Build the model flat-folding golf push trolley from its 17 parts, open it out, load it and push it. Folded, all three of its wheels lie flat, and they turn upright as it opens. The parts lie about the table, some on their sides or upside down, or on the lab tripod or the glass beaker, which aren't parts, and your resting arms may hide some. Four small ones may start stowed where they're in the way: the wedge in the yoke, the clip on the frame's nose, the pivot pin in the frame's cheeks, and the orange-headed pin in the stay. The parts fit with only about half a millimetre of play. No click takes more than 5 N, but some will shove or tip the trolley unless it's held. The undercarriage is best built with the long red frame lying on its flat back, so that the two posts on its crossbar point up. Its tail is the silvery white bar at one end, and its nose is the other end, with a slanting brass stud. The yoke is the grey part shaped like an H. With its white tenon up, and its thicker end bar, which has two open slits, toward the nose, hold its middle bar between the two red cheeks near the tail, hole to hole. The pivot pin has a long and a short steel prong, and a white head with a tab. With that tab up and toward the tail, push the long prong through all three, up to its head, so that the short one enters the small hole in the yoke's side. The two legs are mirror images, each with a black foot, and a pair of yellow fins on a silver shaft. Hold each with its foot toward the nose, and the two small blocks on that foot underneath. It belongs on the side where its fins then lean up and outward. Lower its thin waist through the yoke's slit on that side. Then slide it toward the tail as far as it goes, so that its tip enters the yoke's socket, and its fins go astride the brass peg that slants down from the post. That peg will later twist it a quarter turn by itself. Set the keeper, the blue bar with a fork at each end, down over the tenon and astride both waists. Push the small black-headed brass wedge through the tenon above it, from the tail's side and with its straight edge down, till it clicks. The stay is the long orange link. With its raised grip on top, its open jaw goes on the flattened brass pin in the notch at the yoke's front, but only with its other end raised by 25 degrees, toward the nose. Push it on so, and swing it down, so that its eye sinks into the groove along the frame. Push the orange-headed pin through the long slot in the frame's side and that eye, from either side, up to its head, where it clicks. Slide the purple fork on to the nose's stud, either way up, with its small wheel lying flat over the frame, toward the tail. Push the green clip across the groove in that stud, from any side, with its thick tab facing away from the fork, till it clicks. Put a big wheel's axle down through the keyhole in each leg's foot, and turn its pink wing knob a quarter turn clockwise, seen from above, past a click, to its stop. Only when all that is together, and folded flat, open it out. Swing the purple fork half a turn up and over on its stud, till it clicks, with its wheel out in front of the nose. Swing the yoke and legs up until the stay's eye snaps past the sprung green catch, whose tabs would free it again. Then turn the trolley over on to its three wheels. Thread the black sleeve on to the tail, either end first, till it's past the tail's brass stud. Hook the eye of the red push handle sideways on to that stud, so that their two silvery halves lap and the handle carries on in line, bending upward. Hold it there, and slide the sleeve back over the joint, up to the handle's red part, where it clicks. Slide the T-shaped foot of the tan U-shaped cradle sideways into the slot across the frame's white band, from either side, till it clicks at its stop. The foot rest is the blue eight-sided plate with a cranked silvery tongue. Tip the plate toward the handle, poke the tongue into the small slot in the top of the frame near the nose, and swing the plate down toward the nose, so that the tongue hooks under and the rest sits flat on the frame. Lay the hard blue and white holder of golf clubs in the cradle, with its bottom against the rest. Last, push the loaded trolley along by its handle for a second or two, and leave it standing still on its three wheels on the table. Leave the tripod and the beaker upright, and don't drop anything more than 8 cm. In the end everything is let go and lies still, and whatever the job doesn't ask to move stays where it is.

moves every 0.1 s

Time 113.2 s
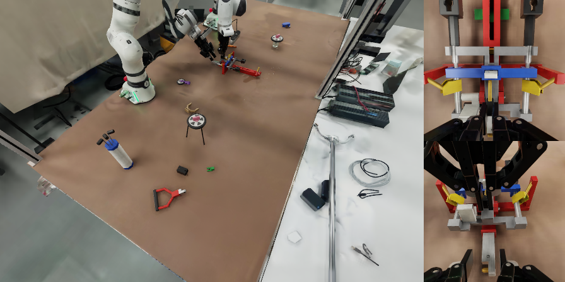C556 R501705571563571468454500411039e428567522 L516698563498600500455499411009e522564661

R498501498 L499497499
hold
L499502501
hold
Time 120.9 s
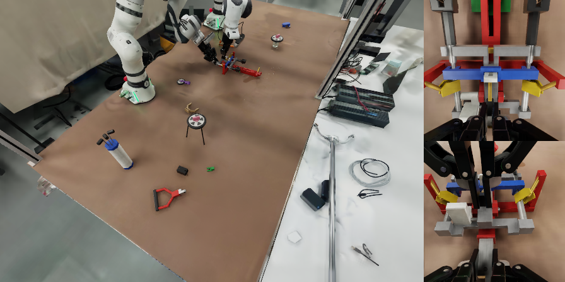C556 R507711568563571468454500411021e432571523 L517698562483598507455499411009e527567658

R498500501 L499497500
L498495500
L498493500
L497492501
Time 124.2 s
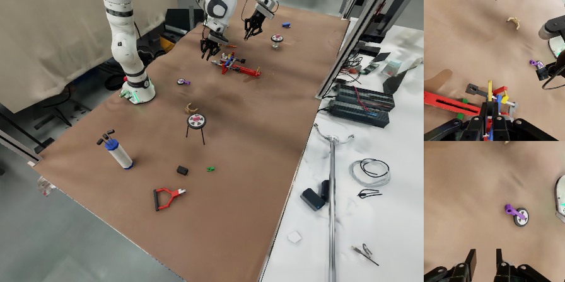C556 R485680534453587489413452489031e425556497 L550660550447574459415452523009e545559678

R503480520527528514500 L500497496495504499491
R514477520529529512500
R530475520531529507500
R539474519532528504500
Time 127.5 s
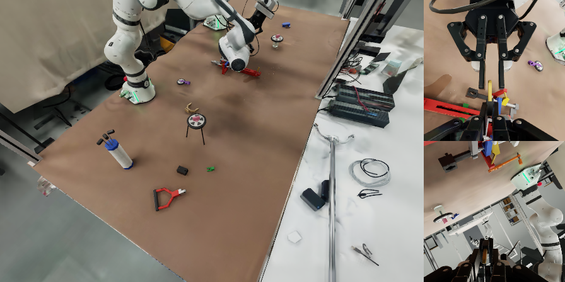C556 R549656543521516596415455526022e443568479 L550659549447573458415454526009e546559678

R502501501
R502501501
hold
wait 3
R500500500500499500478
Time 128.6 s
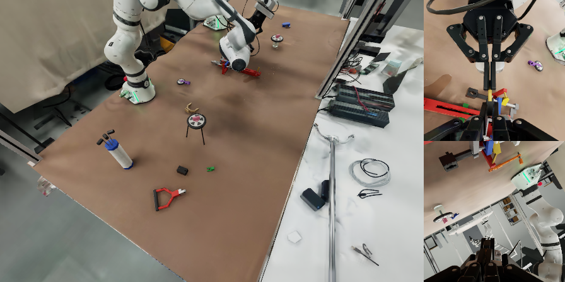C556 R550656544521516597415455526005e443568478 L550659549447573458415454526009e546559678

R499500499500500500495
R499500499500500500495
hold
L501500500500500500514
L501499501500500500513
L501500501500500500513
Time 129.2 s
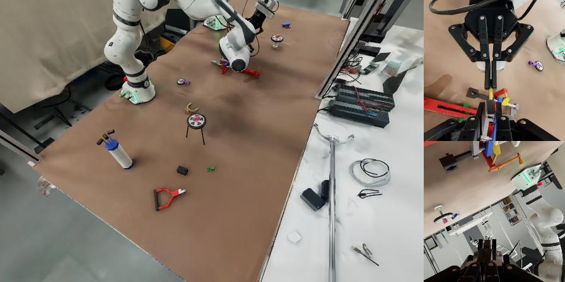C556 R550656543521516597415455526005e443568478 L550659549447573457415454526020e546559678

L499500500500500501505
hold
hold
hold
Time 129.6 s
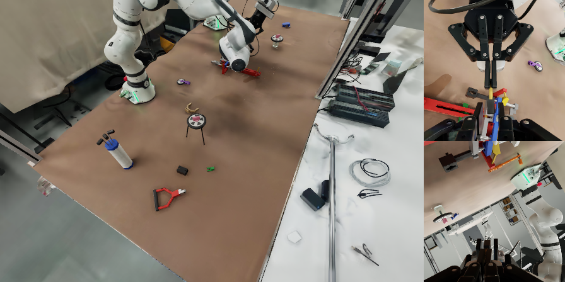C556 R550656543521516597415455526005e443568478 L550659550446573457416453526022e546559678

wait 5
R496506497 L503496503500500500508
R492512493 L506491505500500500508
R492511494494496487495 L514480512499501500507
R496504497488491473495 L519472517499502501500
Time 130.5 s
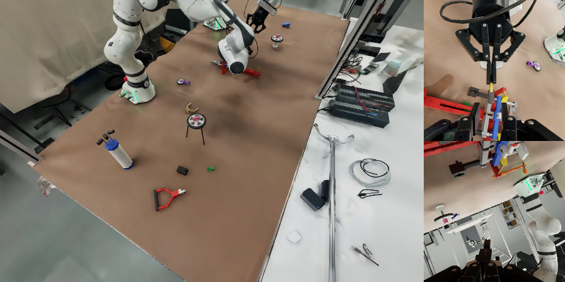C556 R548659542519519596408469525005e443568478 L554654552446572457416453527031e546558680

R499497501485488468495 L523477518493506506500
R500498502485487466495 L523488514486511510500
R500499500486486466495 L511504503490507508500
R500500500486485467495 L497508495498501503500
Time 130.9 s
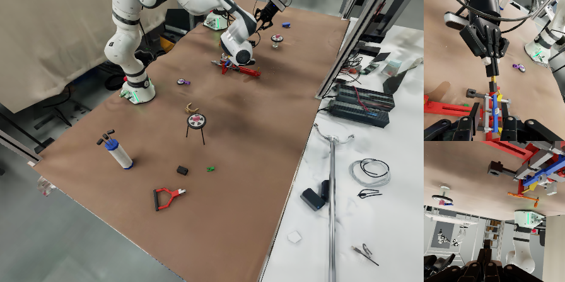C556 R548658542513531594403523506005e442567480 L561650557434560455425449542031e552560683

R500498501486483467495 L487502492
R500498501487482467495 L495500498
R501499500488481468495 L504501503
R500500499489480468495 L501501502
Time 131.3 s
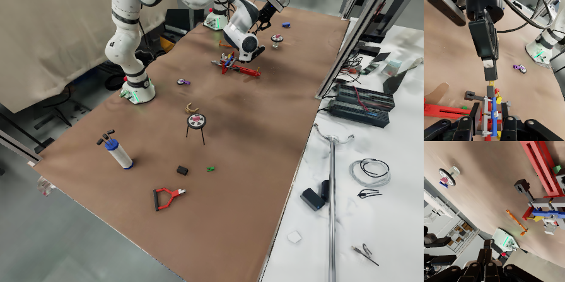C556 R548657543507544590429566473005e441566482 L559651556435561454424449541031e551560682

R501499501489479469495
R501499501490478470495
R501499501490477470495
R501499500491476470495
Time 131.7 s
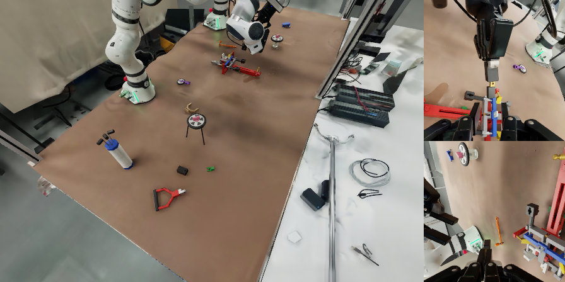C556 R549656544501555583480582446005e441566483 L559651555435561455424449541031e551560682

R501499500492474471495
R501499500492473472495
R501499500493472473495
R500499500493472474495
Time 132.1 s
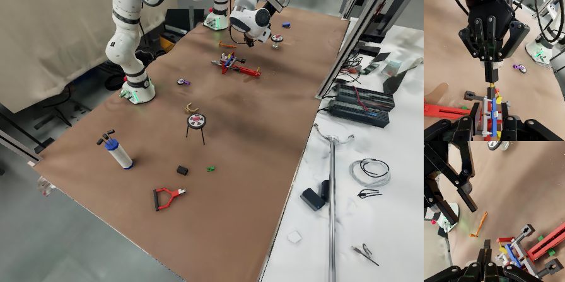C556 R549655544494566575539571441005e442567484 L559651555435561455424449541031e551560682

R500499500494472476495
R501499499495472478495
R501500499497480485495
R501501499498488492495
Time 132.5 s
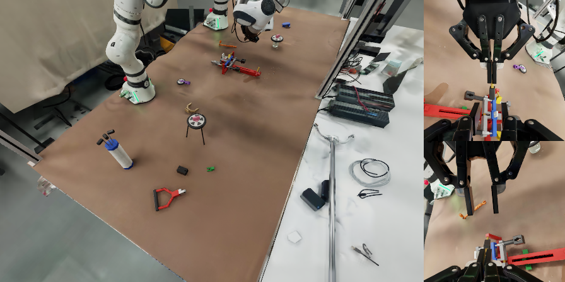C556 R550654545490572568574551457005e443568485 L559651555435561455424449541031e551560682

R499501499499494496495
hold
hold
R499501498
R499501498
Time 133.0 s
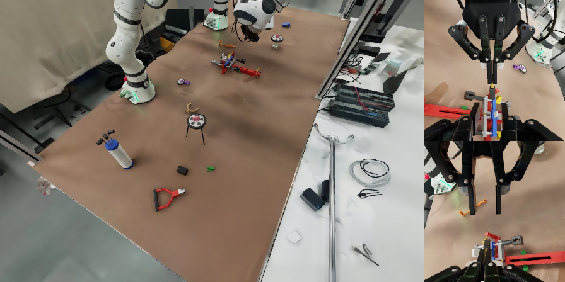C556 R550654545489573567577549459005e444568485 L559651555435561455424449541031e551560682

hold
hold
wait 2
L497503498498499500500
L493507496496498501500
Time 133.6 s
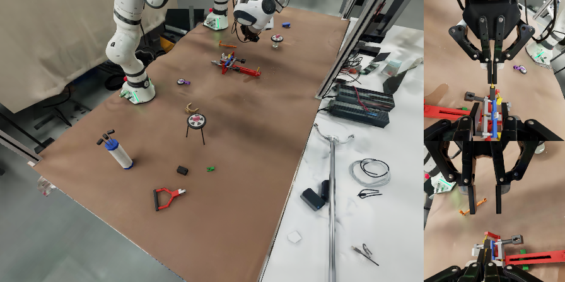C556 R550655544489573567577549459005e444568485 L558651555435560453424450541031e551560682

L484515491493495503500
L479520486491493504500
L480519486494496502500
L486513487
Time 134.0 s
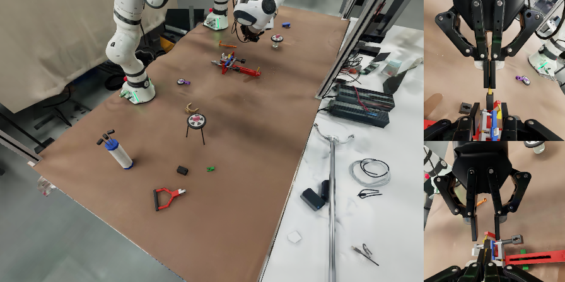C556 R550655544489573567577549459005e444568485 L550659550437553444423451540031e551560681

L495503490
L498503495
L499502499
hold
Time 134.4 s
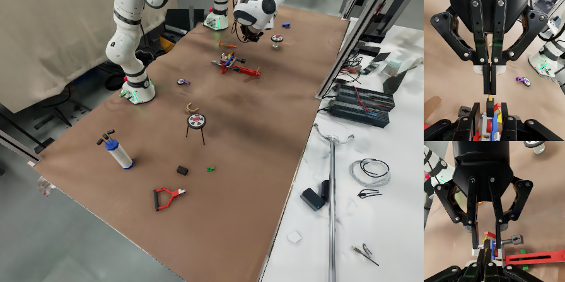C556 R550655544489573567577549459005e444568485 L549660549437553444423450540031e552561679

hold
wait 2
L500500499500500500469
L500500500500500500469
L500500500500500500472
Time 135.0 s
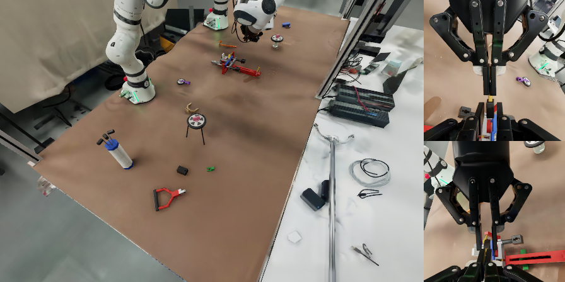C556 R550655544489573567577549459005e444568485 L549660548437553444423451540015e552562679

L500500500500500500481
L500500500500500500490
L500500500500500500491
L500500500500500500491
L500500500500500500491
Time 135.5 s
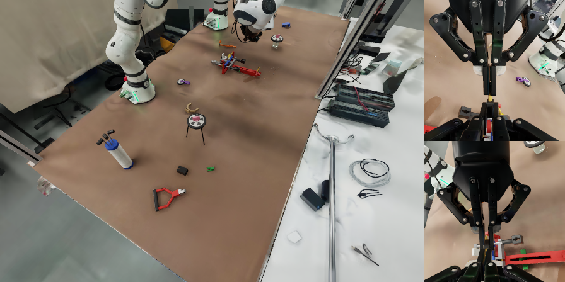C556 R550655544489573567577549459005e444568485 L549660548437553444423451540009e552562679

R500500500500500500514
R500500500500500500511
R500500500500500500510
hold
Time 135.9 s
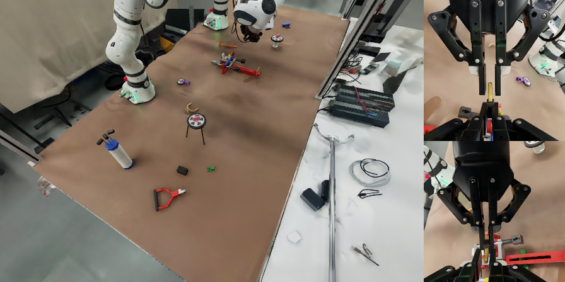C556 R550655544489573567577549459015e444568485 L549660548437553444423451540009e552562679

hold
hold
R501494495500500500524
R502488490500500500524
R495485485497505500520
